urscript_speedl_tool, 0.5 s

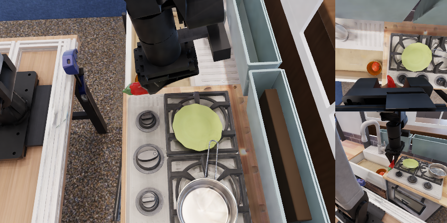R -33 444 282, 19 98 3, 13 1 -99, 19. Camera 506, 0 89 45, 100 0 0

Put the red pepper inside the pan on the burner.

speedl(in_tool([0.012, 0.027, -0.029, 0.00, 0.00, 0.00]), a=5)
rq_move(214)
